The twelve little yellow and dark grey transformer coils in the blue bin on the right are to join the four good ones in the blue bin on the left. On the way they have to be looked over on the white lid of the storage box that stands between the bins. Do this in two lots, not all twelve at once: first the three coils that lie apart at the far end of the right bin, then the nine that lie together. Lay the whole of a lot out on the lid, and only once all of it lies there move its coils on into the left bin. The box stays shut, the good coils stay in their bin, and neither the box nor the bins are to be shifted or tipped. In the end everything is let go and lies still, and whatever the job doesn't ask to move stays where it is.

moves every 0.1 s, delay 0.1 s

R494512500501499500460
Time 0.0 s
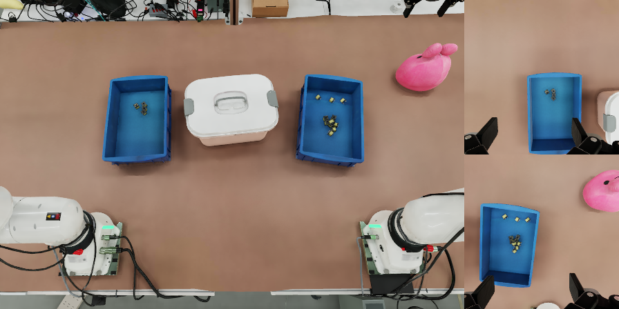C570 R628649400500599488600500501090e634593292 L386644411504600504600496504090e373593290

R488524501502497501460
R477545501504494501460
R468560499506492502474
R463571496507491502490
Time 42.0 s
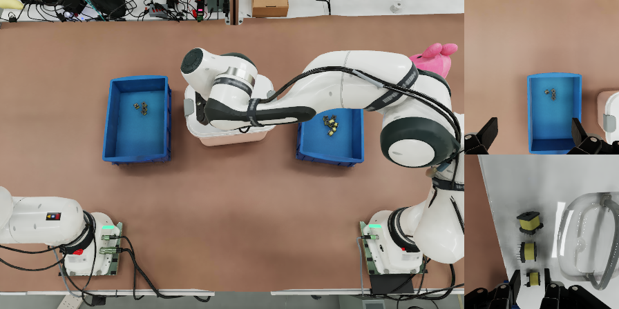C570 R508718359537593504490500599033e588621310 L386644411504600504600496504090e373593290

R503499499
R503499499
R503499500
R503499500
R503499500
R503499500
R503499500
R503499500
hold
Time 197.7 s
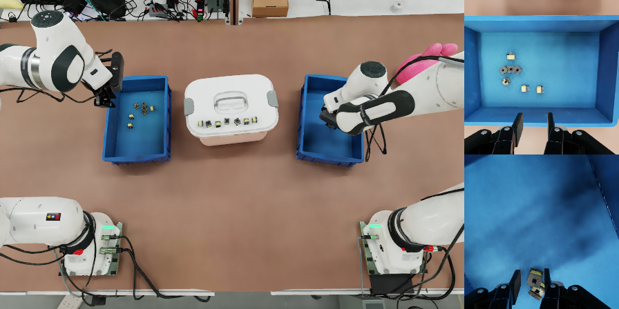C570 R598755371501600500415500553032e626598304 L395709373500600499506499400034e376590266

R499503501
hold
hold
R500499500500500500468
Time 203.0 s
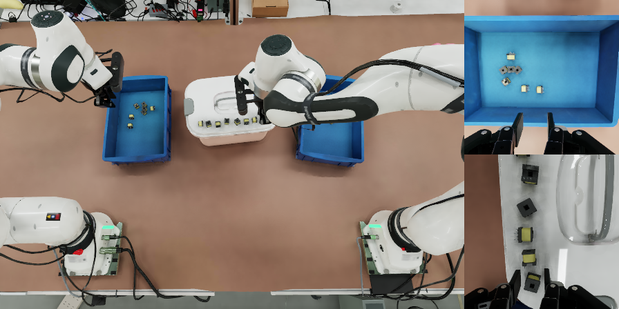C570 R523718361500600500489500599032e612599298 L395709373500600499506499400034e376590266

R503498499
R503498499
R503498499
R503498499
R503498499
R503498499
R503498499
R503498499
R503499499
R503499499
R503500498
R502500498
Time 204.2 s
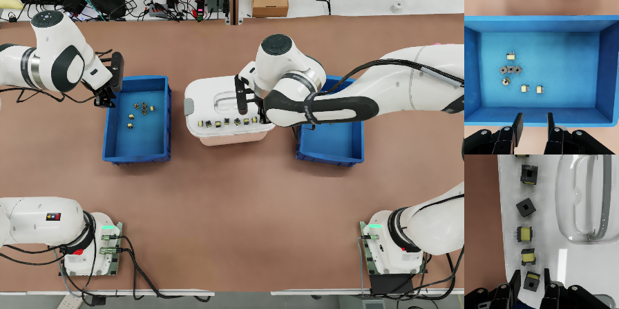C570 R524718361500600500489500599032e612599298 L395709373500600499506499400034e376590266

R502501498
R501501498
hold
hold
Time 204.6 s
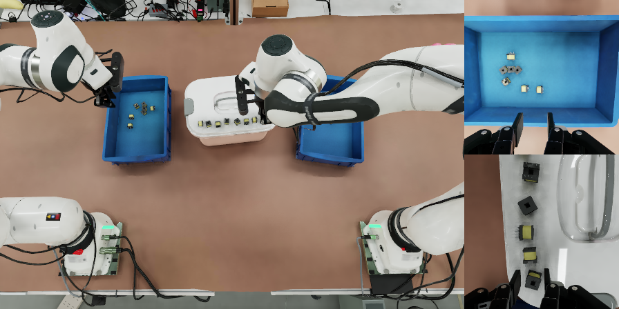C570 R524718361500600500489500599032e612599297 L395709373500600499506499400034e376590266

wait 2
R501486501
R503472501
R519458504500496500511
R533448507499493501511
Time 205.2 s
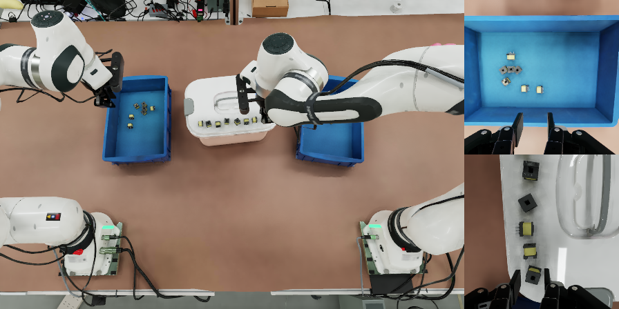C570 R526715361501600501489499599033e613598295 L395709373500600499506499400034e376590266

R553461511498490501510
R569479513498489502500
R578505513499489502500
R581522512499489502500
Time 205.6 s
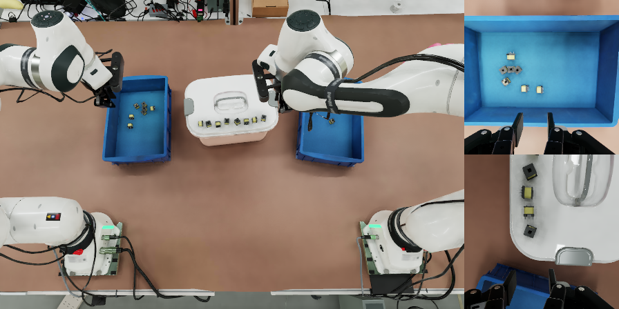C570 R541704366502600501481500598044e620594287 L395709373500600499506499400034e376590266

R577533513499488502500
R572538513500488503500
R567541514500488504500
R565543514500488504500
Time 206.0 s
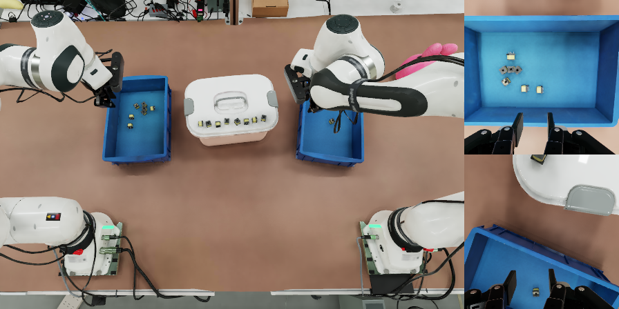C570 R566713370504600499470502596044e624592282 L395709373500600499506499400034e376590266

R563545514500488504500
R561546515500488504500
R555547516501489504500
R549549517500489503500
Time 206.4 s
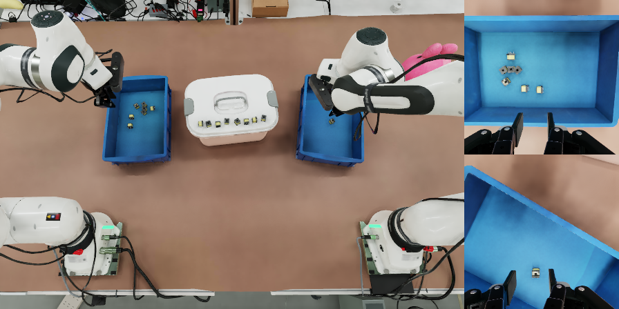C570 R588726373503600499460502592044e627592284 L395709373500600499506499400034e376590266

R536545515500491503500
R526541515500493502500
R513529513500495502500
R504518511501496501500
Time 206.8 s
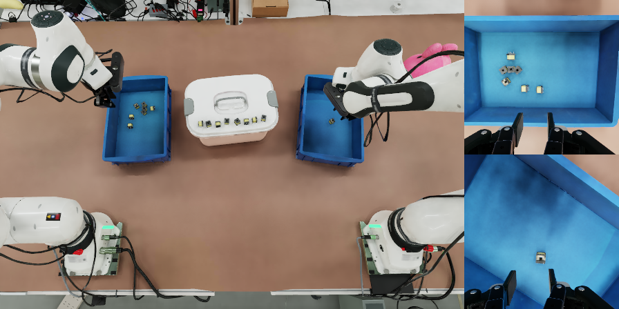C570 R601737375501600499455501589044e628593290 L395709373500600499506499400034e376590266

R499510510501496501500
R498505510502496500500
R498504510501497500500
R498504510501497500500
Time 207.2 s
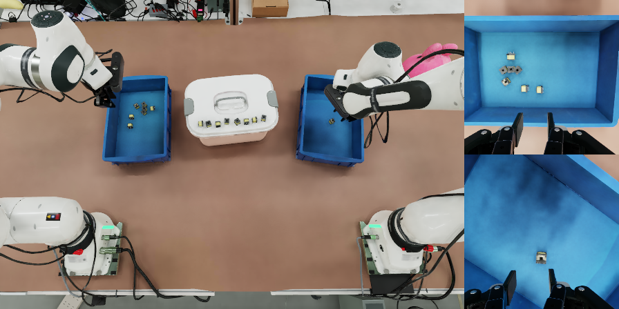C570 R601740375500600499454501589044e628594293 L395709373500600499506499400034e376590266

R498504509
R499504508
R498504505
R498503503
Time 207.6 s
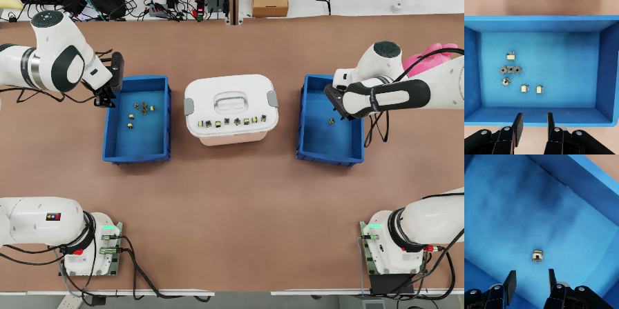C570 R602740377500600500452500588044e628594294 L395709373500600499506499400034e376590266

R498501501
hold
R500498499
R501498499
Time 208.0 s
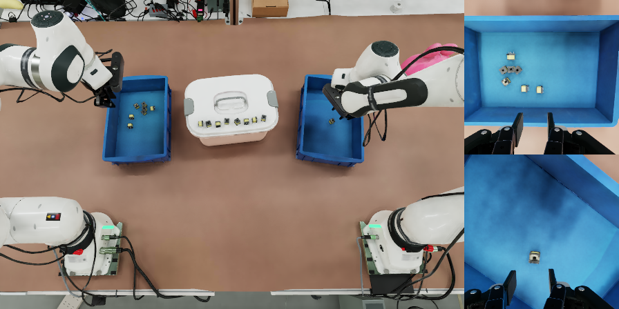C570 R601741378500600499451501587044e628595296 L395709373500600499506499400034e376590266

R501498498
R501498498
R501498498
R501498498
R501498498
R501498498
R498509499500499500500
R496520500
R495532499500498500500
R495543499
R496544499
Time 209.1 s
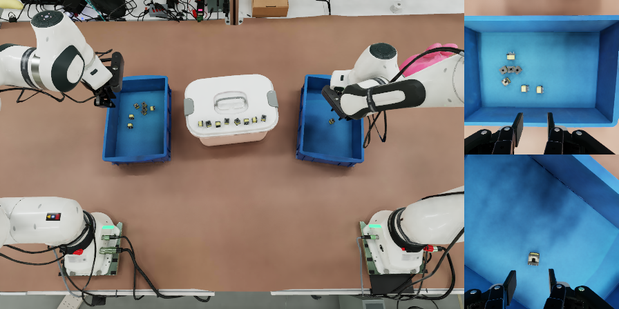C570 R600744378501600500449500586044e627596298 L395709373500600499506499400034e376590266

R497541500
R498529500
R498517500
R498508501
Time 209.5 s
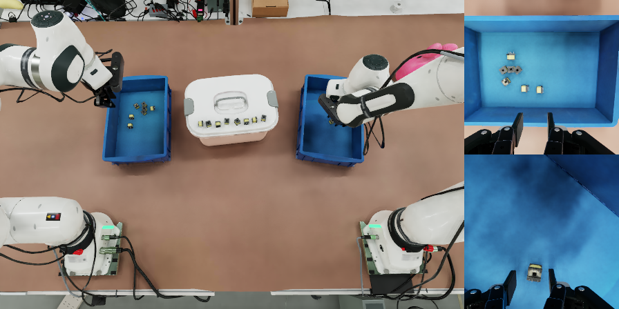C570 R601755376500600499449501586044e626599306 L395709373500600499506499400034e376590266

R497504503
R497503503
R497503503
R497503503
R498503502
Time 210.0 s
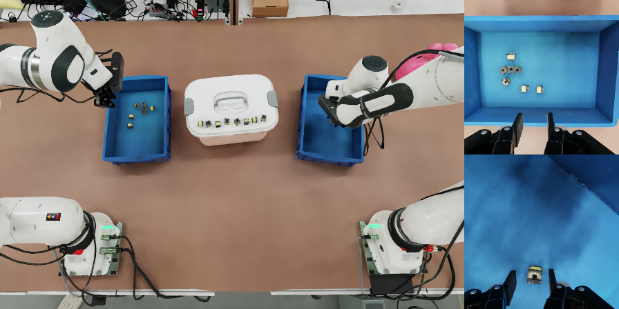C570 R600755376500600499449501586044e626600306 L395709373500600499506499400034e376590266

R498503502
R499504501
R500503501
R500502501
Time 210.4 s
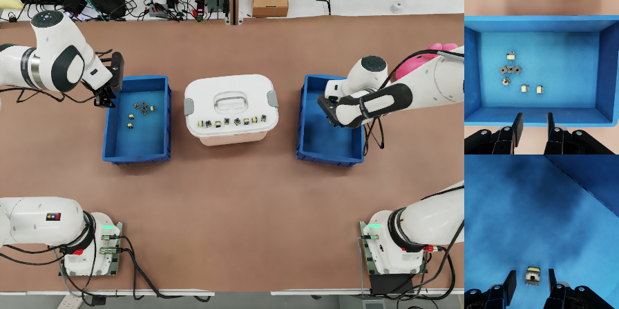C570 R600756377500600500450501586044e626600307 L395709373500600499506499400034e376590266

hold
hold
R500499500501499500460
R500499499500499500460
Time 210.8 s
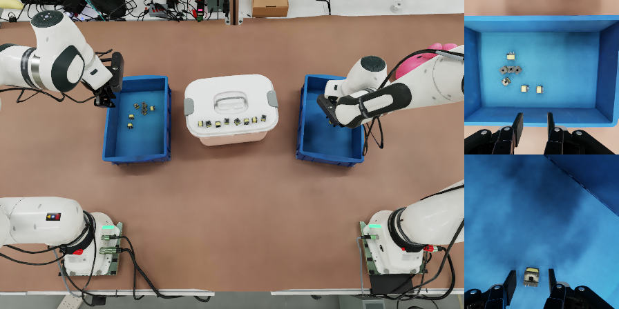C570 R600756377500600499450501586043e626601308 L395709373500600499506499400034e376590266

R500499499500499500460
R501500498500500500475
R501500498500500500485
R501500498500500500485
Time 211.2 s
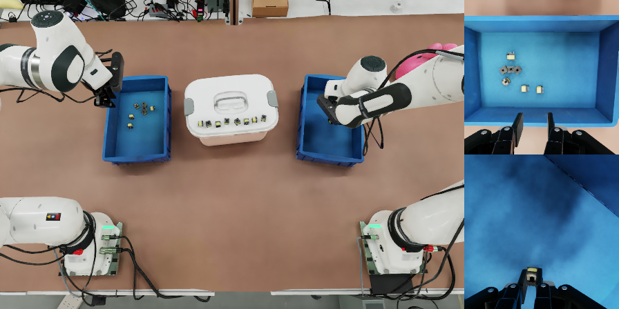C570 R600756377500600500449500586015e626600308 L395709373500600499506499400034e376590266

R501500498500500500485
R501500498
R501500498
R501500498
R501500498
R501500498
R501500498
R501500498
R501500498
R501499498
R501499498
R501499498
R501499498
R501499498
R501499498
R501500498
R501500498
hold
R499489498
R497478499
R488460499500502500490
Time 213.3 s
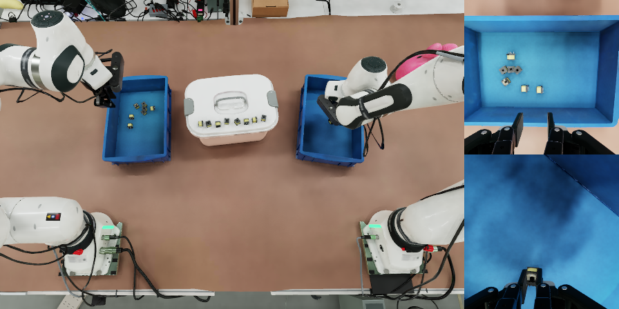C570 R600756377500600500449500586015e626600306 L395709373500600499506499400034e376590266

R478443502500504501490
R460430503501508501490
R445425503501511502490
R431428503501512502490
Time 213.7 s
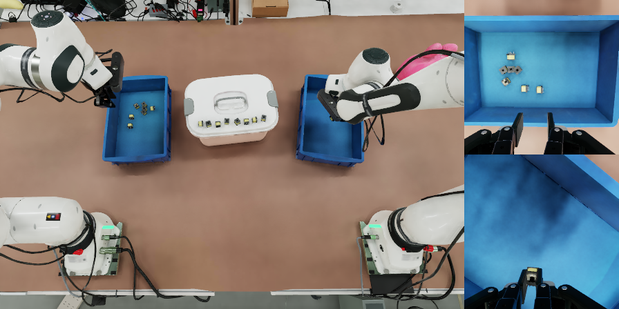C570 R596744376502600500452501588015e626596297 L395709373500600499506499400034e376590266

R424434503500513502490
R419443503499513503490
R416449504499513503490
R413456505498513503490
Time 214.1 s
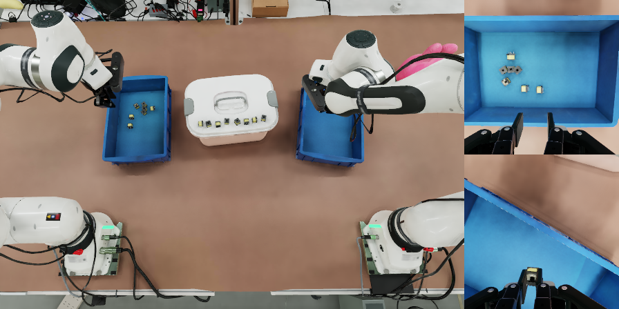C570 R578725375503600501463500593015e625593287 L395709373500600499506499400034e376590266

R410460506498513503490
R407466507498513503490
R405473508498513503490
R406483510497512502490
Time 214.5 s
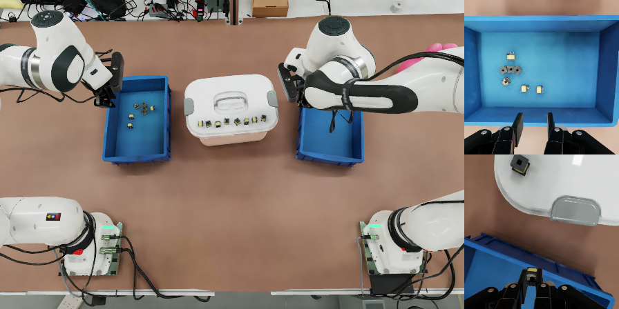C570 R555713373502600502475498597015e622594287 L395709373500600499506499400034e376590266

R409490512497511501490
R418501513497509501490
R427509513498508501490
R445517513498505501490
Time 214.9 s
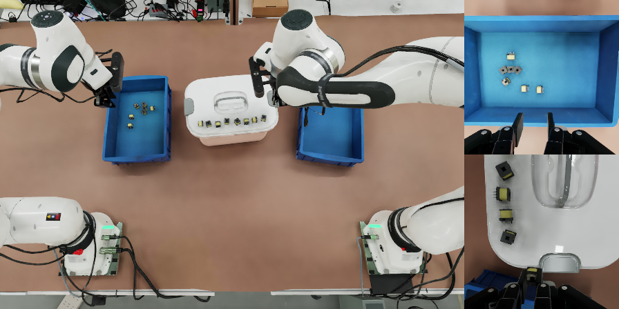C570 R533709372501600502485498599015e615597295 L395709373500600499506499400034e376590266

R460521512498503501490
R474517511498502501490
R481512511
R484507511
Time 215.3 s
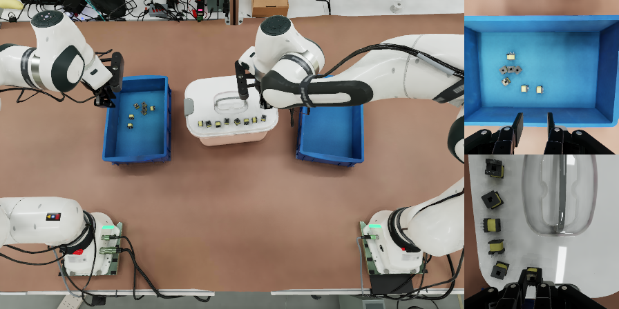C570 R525716373502600500488500599015e610602302 L395709373500600499506499400034e376590266

R484504511
R484503511
R484503511
R484503511
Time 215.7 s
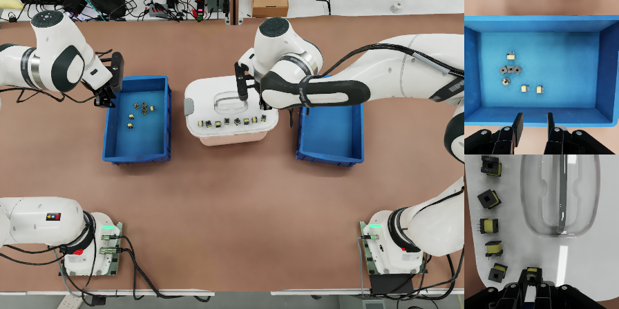C570 R525717373502600499488501599015e610603303 L395709373500600499506499400034e376590266

R484503510
R484502510
R484502510
R484501510
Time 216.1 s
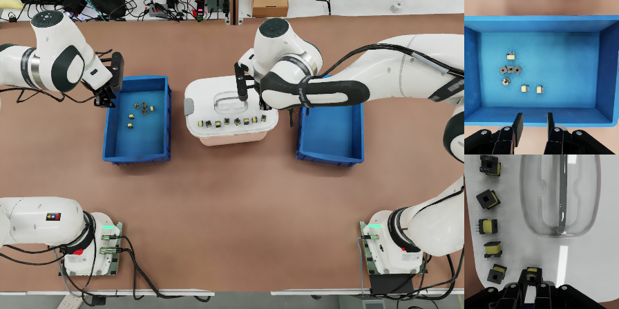C570 R525718373502600499488501599015e609603304 L395709373500600499506499400034e376590266

R484501510
R485501509500501502518
R488501506500500502518
R492501504500500501518
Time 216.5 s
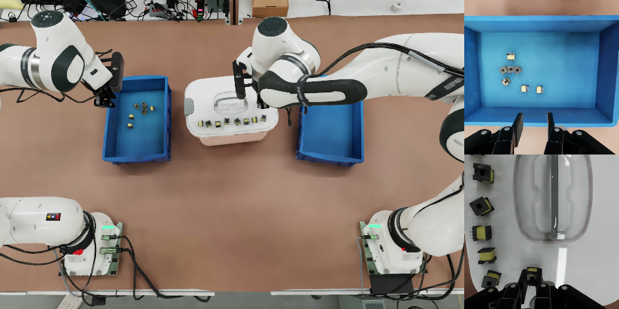C570 R522718375501600500489500599020e609604305 L395709373500600499506499400034e376590266

R497500501500500500508
hold
R502498498
R503498498
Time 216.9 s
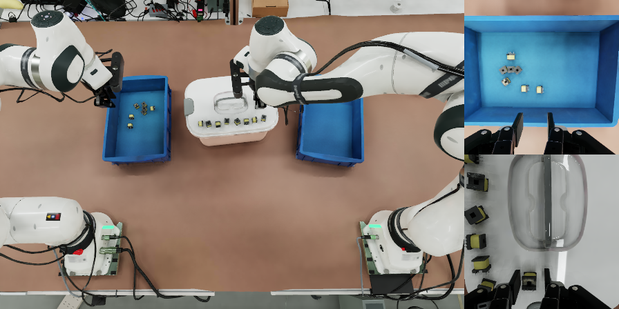C570 R520718376500600500489500599033e608605307 L395709373500600499506499400034e376590266

R503498498
R504498498
R504498498
R504498498
R504498498
R504498498
R503498498
R503498499
R503499499
R502499499
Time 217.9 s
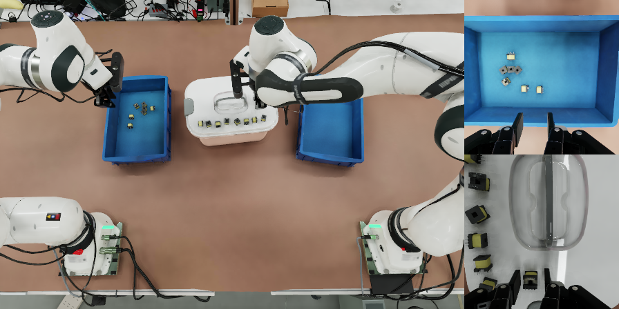C570 R520718376500600500489500599033e608605306 L395709373500600499506499400034e376590266

hold
hold
hold
hold
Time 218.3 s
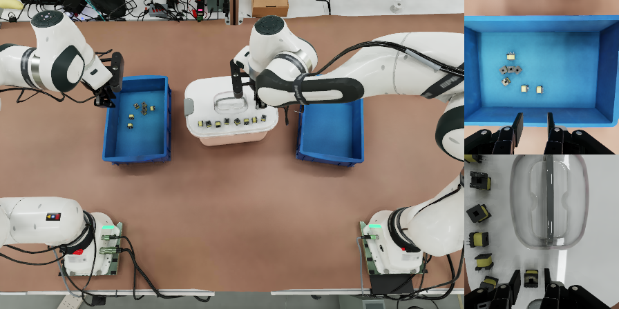C570 R521718375500600500489500599033e608605306 L395709373500600499506499400034e376590266

hold
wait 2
R503486500 L513498496500499500510
R506472500 L527496493500499500510
R525456496 L550493488500499500508
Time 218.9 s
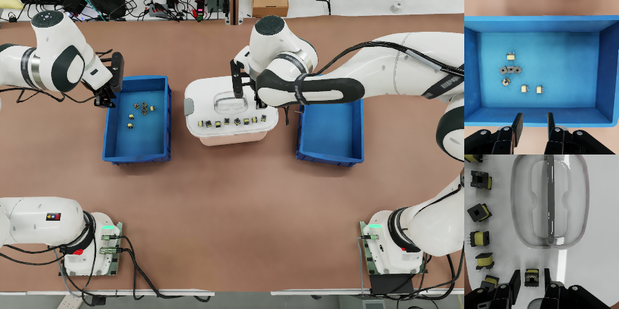C570 R521717375501600500489500599033e609604305 L395709373500600499505499400039e376590266

R543446492 L569489483
R563452486 L582486480501497501500
R578461481498499502500 L587483479501497501500
R587476477498499503500 L587482478500496500500
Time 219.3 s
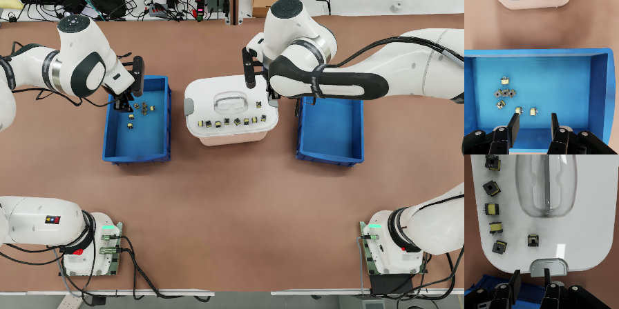C570 R533703376502600502490498600033e615598296 L414708368500600500505500400043e378591265

R590487476498499503500 L586482479499496500500
R590495476498498503500 L585485481498496500500
R588500478499498504500 L587488482498496500500
R584503479499498505500 L586494485497496500500
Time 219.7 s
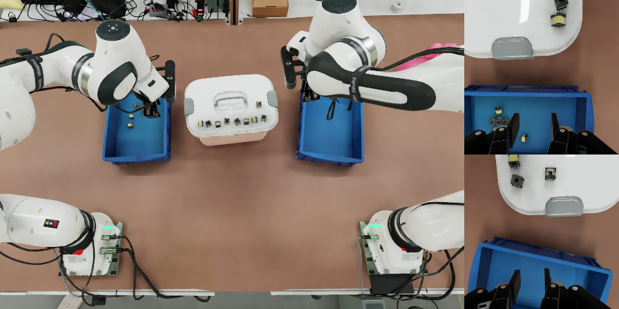C570 R561699370504600500490501600033e625592278 L439703361500600503506503400043e380591265

R582505481500499505500 L583498487496497500500
R576507483501499506500 L568504492496497501500
R570507485501499506500 L554508497497498501500
R554506488502498506540 L534508502497498502500
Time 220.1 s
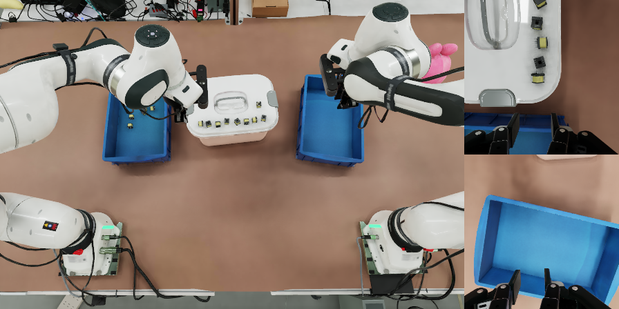C570 R589701365506600498491502600033e632590264 L461702354501600502508502400043e383591271

R541504491502498506540 L519506504498498502500
R520501496502498506540 L510503506
R506498500502498505540 L506500505
R496496504502498505530 L505498505
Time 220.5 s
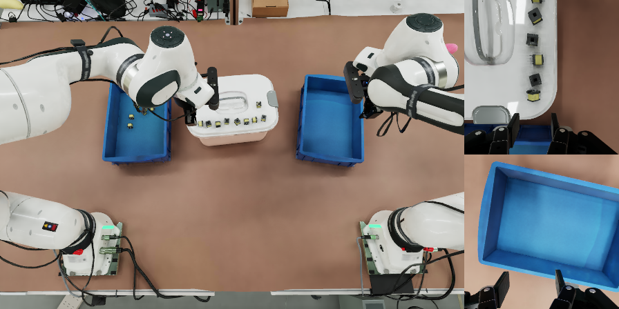C570 R604704361504600498491502600066e635591256 L466704354502600500508499400043e385592277

R493495506502497505518 L505498505
R492495506502497505505 L505499503
R492495506502497505500 L505501502
R493495504501498504500 L504502501
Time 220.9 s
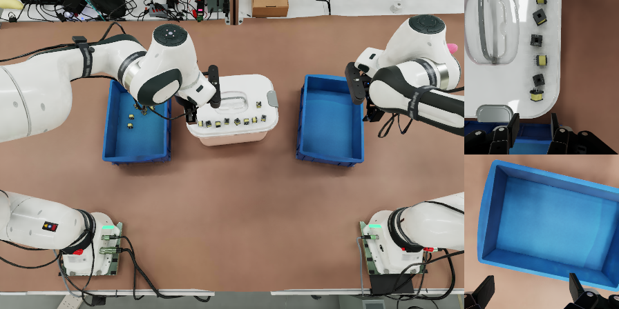C570 R604704361503600499490501599090e635591255 L467703355500600501509501400043e385592278

R495496503501499503500 L502502500
R497497501
R498498501
L498498499
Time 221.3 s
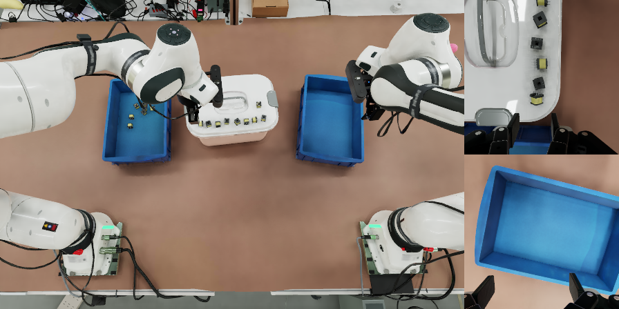C570 R603703362500600500489500599090e636591255 L468704355500600499510499400043e386592280

L498498499
L498498499
L498498499
L498498499
L498498500
L498498500
L503509502
L508519504
L509532504500501500500
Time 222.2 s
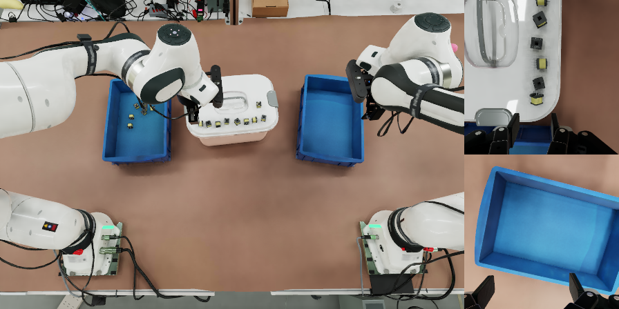C570 R603703362500600500489500599090e636591255 L468704356499600500509500400043e386592280

L510544503
L509547502
L507544501
L505532500
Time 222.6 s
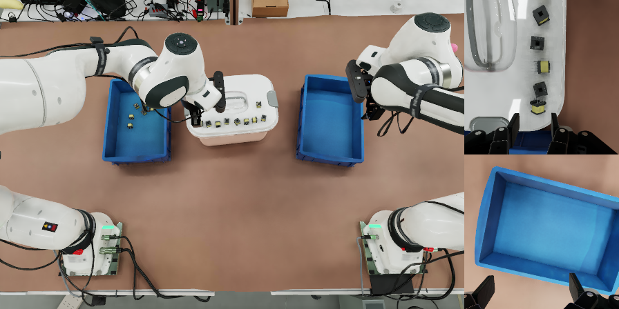C570 R602703362500600500489500599090e636591255 L469712356498600500509501400043e388593285

L503520499
L502511499
L501507500
L501506500
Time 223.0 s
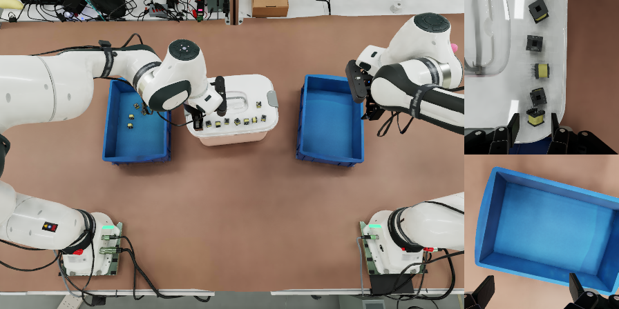C570 R602703362500600500488500599090e636591255 L470717356498600499508499400043e389595289

L501506500
L500506499
L499505499
L499503500
